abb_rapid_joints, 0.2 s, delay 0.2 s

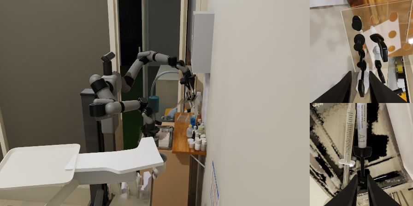R joints 52 107 79 -148 45 72 -63, 299 -252 8, -5 7 -100, 90 -43 -8, 13. L joints 37 153 84 -99 41 21 -72, 554 129 241, 33 -1 -94, -89 34 -31, 23. Camera 487 -1752 810, -10 93 -34, 99 10 0
T_ROB_R: MoveAbsJ [52.4,106.8,79.0,-148.3,44.6,71.7,-63.3], vmax, fine, tool0;
T_ROB_R: g_MoveTo 13.3;
T_ROB_L: MoveAbsJ [37.2,153.0,84.2,-98.5,41.1,20.5,-72.0], vmax, fine, tool0;
T_ROB_L: g_MoveTo 23.5;

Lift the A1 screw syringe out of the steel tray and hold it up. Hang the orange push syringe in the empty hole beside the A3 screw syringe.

T_ROB_R: MoveAbsJ [50.2,106.6,75.5,-149.3,47.0,70.8,-59.1], vmax, fine, tool0;
T_ROB_R: g_MoveTo 13.8;
T_ROB_L: MoveAbsJ [38.0,153.7,83.7,-98.5,40.7,21.1,-70.9], vmax, fine, tool0;
